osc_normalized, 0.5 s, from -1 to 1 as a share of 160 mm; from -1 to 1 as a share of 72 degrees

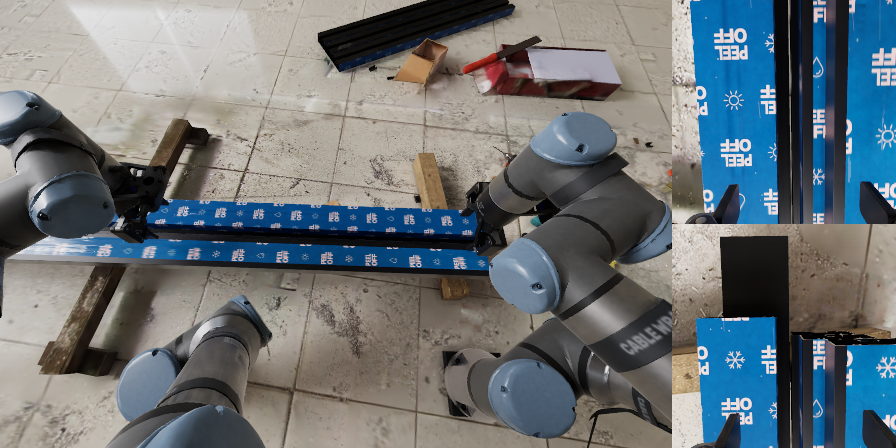R 318 -285 195, -1 1 -100, -100 0 1, 82. L 321 419 206, 0 1 -100, -100 1 0, 82. Camera 72 11 774, 41 1 -91, 3 -100 0

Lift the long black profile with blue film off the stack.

[0.074, -0.015, -0.004, 0.000, 0.000, 0.000, -0.88, 0.073, -0.017, 0.000, 0.000, 0.000, 0.000, -0.87]
